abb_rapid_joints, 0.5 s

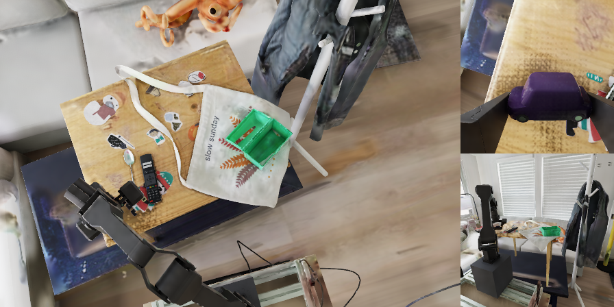R joints 38 119 86 -42 3 11, 360 269 30, 24 12 -96, 45 -89 0, 67. Camera 113 -19 1105, 29 -7 -96, -26 -96 0
MoveAbsJ [37.8,119.4,86.4,-42.0,2.8,11.0], vmax, fine, tool0;
g_MoveTo 66.8;

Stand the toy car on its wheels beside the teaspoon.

MoveAbsJ [37.7,115.8,75.5,-20.6,5.6,10.3], vmax, fine, tool0;
g_MoveTo 60.9;
